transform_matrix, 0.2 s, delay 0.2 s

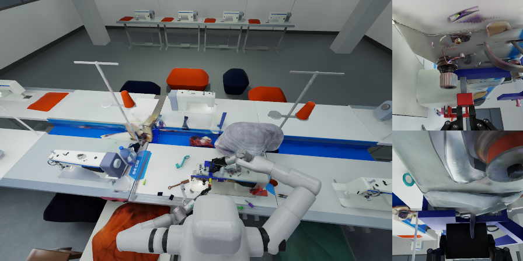R 418 -31 263, 7 70 -71, -99 11 1, 56. L 306 -17 139, 63 -78 0, 0 0 100, 9. Camera -42 72 1210, 64 0 -77, -1 -100 -1
right matrix: -0.081 -0.994 0.072 0.418 -0.703 0.108 0.703 -0.031 -0.707 0.006 -0.707 0.263; gripper: 0.056
left matrix: 0.777 -0.002 0.629 0.306 0.629 0.001 -0.777 -0.017 0.001 1.000 0.002 0.139; gripper: 0.009

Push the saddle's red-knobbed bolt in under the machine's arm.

right matrix: -0.083 -0.994 0.070 0.417 -0.706 0.108 0.700 -0.031 -0.704 0.009 -0.710 0.261; gripper: 0.042
left matrix: 0.777 -0.003 0.630 0.316 0.630 0.000 -0.777 -0.018 0.002 1.000 0.002 0.139; gripper: 0.008
